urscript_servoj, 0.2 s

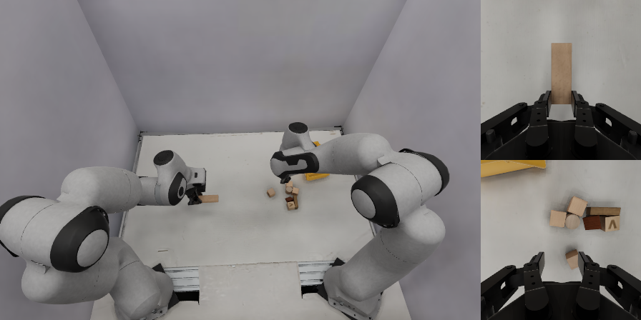R joints -24 8 -2 -138 6 145 62, 448 -171 114, -4 4 -100, -100 -2 4, 47. L joints 10 -14 27 -164 -14 156 36, 344 204 131, 2 -23 -97, -100 0 -2, 28. Camera -151 49 1168, 55 -2 -84, -3 -100 1
servoj([-0.4178, 0.1405, -0.0417, -2.4115, 0.1013, 2.5253, 1.0846]) # right
rq_move(113) # right
servoj([0.1807, -0.2460, 0.4634, -2.8551, -0.2408, 2.7240, 0.6320]) # left
rq_move(170) # left

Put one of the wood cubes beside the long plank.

servoj([-0.3798, 0.1094, -0.0364, -2.4712, 0.0471, 2.5784, 1.1903]) # right
rq_move(255) # left
